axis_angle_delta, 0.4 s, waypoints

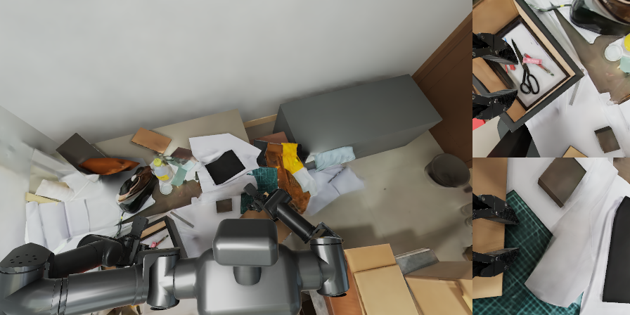R 344 -79 20, 27 24 -93, 67 -74 0, 43. L 112 419 257, 8 -3 -100, -29 -96 0, 46. Camera 28 21 1394, 41 -2 -91, -6 -100 -1

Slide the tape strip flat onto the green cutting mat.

right position: -0.7 -0.6 1.1; rotation: 0.07 0.86 -0.50 0.2; gripper: 4.1
left position: 0.0 0.0 0.0; gripper: 4.6
